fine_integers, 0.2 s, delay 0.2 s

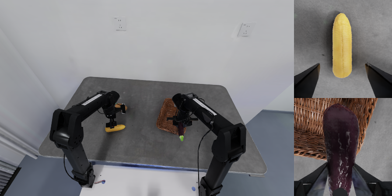R 307 -181 124, 1 -10 -100, 1 -100 10, 31. L 308 243 92, -1 0 -100, -96 -28 1, 67. Camera -111 9 799, 68 4 -73, 9 -100 3
30658,-18142,12410,30446,133,82,3104,30848,24293,9190,25105,-18789,-85,6661

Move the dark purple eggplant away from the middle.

32784,-26989,10298,29111,-8562,-880,0,30848,24314,9174,25106,-18796,-78,6698
